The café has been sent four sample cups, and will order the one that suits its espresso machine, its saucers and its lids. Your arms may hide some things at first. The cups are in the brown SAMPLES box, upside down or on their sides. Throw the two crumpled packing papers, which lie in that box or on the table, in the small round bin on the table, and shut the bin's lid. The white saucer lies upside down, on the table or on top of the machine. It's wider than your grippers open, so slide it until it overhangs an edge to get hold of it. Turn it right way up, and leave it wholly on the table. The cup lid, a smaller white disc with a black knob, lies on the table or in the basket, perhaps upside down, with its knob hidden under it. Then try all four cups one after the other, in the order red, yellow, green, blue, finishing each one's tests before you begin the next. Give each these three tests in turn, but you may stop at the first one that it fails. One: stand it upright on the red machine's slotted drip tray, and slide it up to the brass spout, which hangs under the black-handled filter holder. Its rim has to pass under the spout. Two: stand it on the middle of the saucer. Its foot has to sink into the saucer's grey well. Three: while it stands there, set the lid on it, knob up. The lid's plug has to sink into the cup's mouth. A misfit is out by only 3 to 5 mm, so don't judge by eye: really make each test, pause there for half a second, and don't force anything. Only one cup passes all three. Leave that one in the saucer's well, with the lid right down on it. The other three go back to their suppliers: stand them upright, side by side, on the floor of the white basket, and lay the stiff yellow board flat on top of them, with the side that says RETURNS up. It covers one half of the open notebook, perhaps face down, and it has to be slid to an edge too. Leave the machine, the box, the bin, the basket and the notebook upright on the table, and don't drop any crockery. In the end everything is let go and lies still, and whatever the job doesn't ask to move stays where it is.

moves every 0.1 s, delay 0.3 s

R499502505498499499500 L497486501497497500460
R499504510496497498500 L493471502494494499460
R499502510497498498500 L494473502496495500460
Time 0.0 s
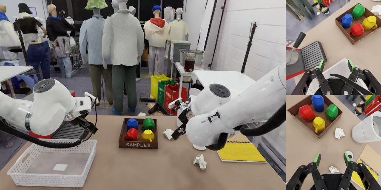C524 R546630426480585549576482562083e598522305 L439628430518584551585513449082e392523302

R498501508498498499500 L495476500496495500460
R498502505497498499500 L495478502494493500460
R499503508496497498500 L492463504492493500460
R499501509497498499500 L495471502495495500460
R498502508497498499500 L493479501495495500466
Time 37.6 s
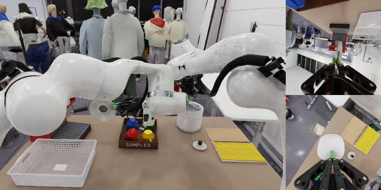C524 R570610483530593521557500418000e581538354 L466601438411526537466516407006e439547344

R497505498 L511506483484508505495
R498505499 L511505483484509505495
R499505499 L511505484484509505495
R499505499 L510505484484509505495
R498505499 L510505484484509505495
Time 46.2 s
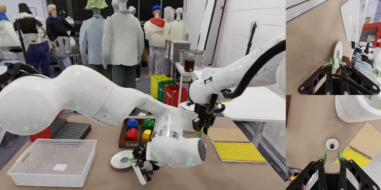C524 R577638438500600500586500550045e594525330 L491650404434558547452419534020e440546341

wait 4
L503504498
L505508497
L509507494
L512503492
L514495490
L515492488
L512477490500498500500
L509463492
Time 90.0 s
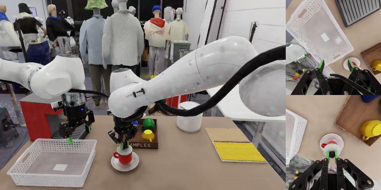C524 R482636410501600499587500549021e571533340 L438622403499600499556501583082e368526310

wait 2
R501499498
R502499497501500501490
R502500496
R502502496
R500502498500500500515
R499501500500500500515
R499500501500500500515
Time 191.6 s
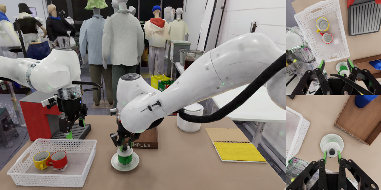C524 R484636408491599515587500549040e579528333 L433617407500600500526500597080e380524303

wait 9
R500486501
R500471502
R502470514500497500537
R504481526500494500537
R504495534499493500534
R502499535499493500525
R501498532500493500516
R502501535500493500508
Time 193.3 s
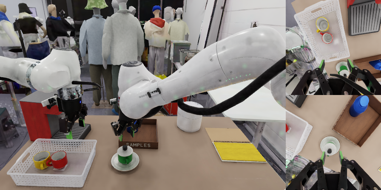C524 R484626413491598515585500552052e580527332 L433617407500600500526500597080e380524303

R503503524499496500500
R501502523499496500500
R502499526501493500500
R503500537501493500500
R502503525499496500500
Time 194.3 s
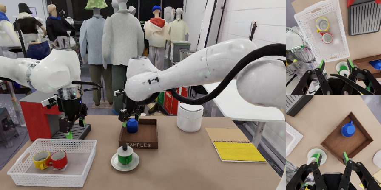C524 R487627444488598512571500570077e579538354 L433617407500600500526500597080e380524303

R501498522500494499500
R502500529500495500500
R503503526500496501500
R499500512
R500498509500498500500
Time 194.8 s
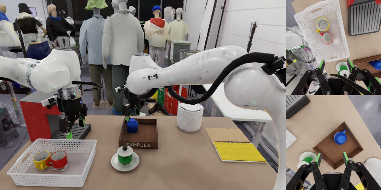C524 R489628458487599511564500577077e577546362 L433617407500600500526500597080e380524303

R501499510500497499500
R501501513
R500500510500498500500
R500499508
R501499507500499500500
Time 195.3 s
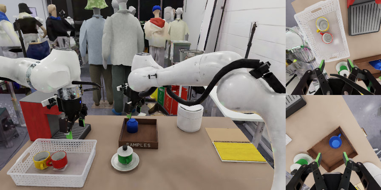C524 R489628465486598511560500580077e576551367 L433617407500600500526500597080e380524303

R501500508500498500500
R500500508
R500500505
R500499502
hold
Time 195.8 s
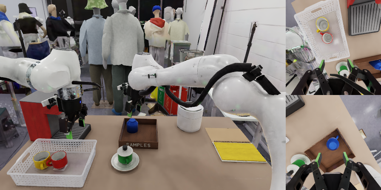C524 R490629470486598510558500581077e575555370 L433617407500600500526500597080e380524303

hold
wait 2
R499514501
R498528502
R497526503
R496520504
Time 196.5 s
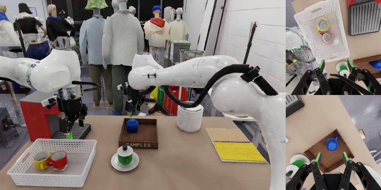C524 R490629470486599510558500582077e574556371 L433617407500600500526500597080e380524303

R497514502
R496519502
R497516503
R498510503
R498506501
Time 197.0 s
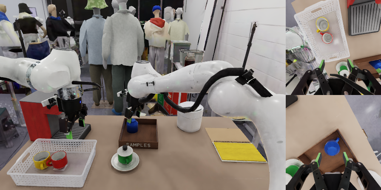C524 R489641471486599510557500582077e573559372 L433617407500600500526500597080e380524303

R498509501
R498510502
R498508502
R498507501
R498507501
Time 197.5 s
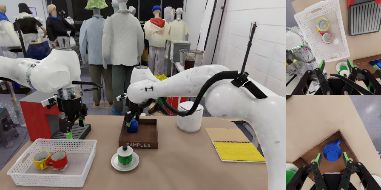C524 R488646472486599510557500582077e572562374 L433617407500600500526500597080e380524303

R498506502
R499503502500500501460
R499500501500500500460
R499499501500500500460
R499500500500500500460
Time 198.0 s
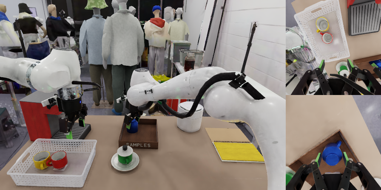C524 R488649472486599510558500582077e572563375 L433617407500600500526500597080e380524303

R499500501500500501460
R500500501500500501460
hold
hold
hold
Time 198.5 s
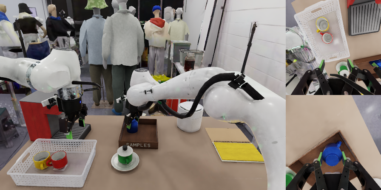C524 R487650473486599510558500582067e572564375 L433617407500600500526500597080e380524303

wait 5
R500485499 L505498502500500499500
R501470498 L510496504500499498500
R502473499 L509497504
R503474499 L507498503499499499500
R502476500 L507498502499499498500
R502463500 L509496503
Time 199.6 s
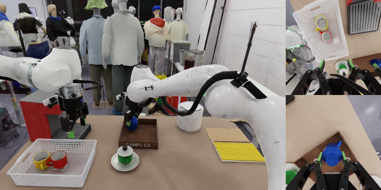C524 R487643472485598510557500582067e572562374 L435616408501600500525500597080e380524304

R503470498 L506498502500499499500
R502475495497502503490 L508497503500498498500
R501476492496505508490 L512495504500498497500
R503474493496504507490 L512496504
R505483488495505509490 L514496505499498498500
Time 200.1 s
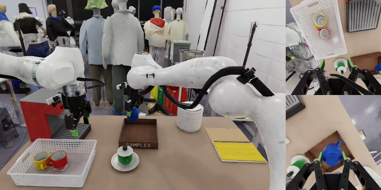C524 R488629471485598510557500582067e573557371 L439615409503600499524500597080e382523306

R500498485493507513490 L518494507499497497500
R502499485492509517490 L521490509499498496500
R505494483492508516490 L521492508499498497500
R501492481492507516490 L520492508499497496500
R501495483493508516490 L521492508500497496500
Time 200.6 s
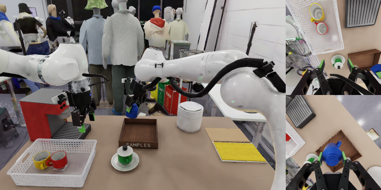C524 R488621466466594502564521573067e581550368 L446612412508600499520499598080e384523309

R502495483493508516490 L521492508500497496500
R502493482492508516490 L521492508499497497500
R502493482492508516490 L521492509499497496500
R502494484493508516490 L521491509499498496500
R502494484493508516490 L520492507500498496500
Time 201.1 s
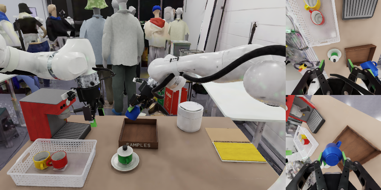C524 R489619457441580496564550558067e592542362 L457608416515599499515499599080e389523313

R501492483492508517490 L520492508500497497500
R502492483492508517490 L521492508499497497500
R502493484493509516490 L522492509499497496500
R501493484493509516490 L521492509499497496500
R500492484493508516490 L520491508500497496500
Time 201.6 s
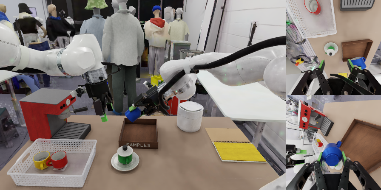C524 R490616449421562495555573542067e600538357 L466605420521598499511499599080e393523317

R502492484493508517490 L520491508500497496500
R502491485493508517490 L521492508499497496500
R502492485493509517490 L519493508499498497500
R501492486493508516490 L517493507499498497500
R500493492496505510490 L510495504
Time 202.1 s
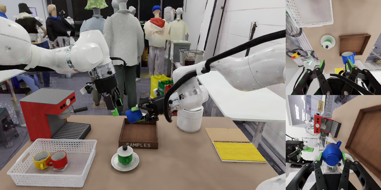C524 R491613440406534503534592520067e610536353 L477600425528596499505499600080e398524322

R501494493497504509490 L507496502
R500491494496505509490 L507497503500499499500
R500494491496505511490 L508496503
R502496495497503507490 L505498502
R500494498498502506490 L505498502500499499500
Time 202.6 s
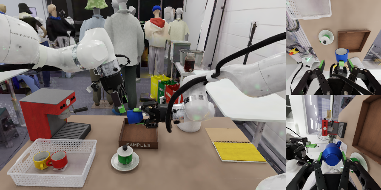C524 R491611434402514511515599507067e618538353 L484598428531595499502500600080e401525325

R499493497498502505490 L506497502
R499494495498503506490 L507497503500499498500
R502496496498503506490 L508497503
R501495499500502504490 L505498501
R500495501 L502499500
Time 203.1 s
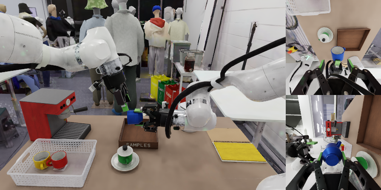C524 R492610431401504516505600501067e623540353 L487596429533594500501500600080e403525327

R499496502
R499497502
R500497502
R499497502
R499497502
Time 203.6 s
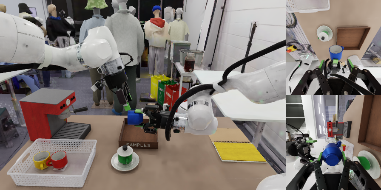C524 R492610429402501518501600500067e625541354 L488596430534594500501500600080e403525327

hold
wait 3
L506511502500500499500
L511522505500501498500
L510519505
L509516504
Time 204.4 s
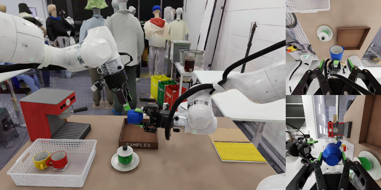C524 R492609430402500519500600500067e625541354 L488596429534594500501500600080e403525327

L507511500
L508516501
L506513502
L504508502
L503506501
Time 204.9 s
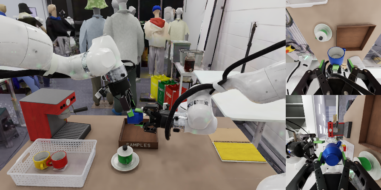C524 R492609430402500519500600500067e625541354 L492604430535594499501500600080e406526330

L504509501
L505509501
L504507501
L503506501
L503507501
